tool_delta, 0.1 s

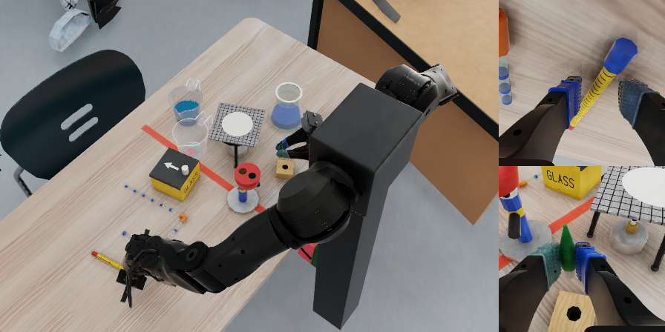R 86 1103 795, -94 33 -8, -8 -1 100, 12. L -268 1190 508, -35 92 18, -23 10 -97, 29. Camera 1206, 1 83 56, 100 -1 0

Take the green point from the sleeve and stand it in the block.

R482502496497499502488 L500500500500500500501
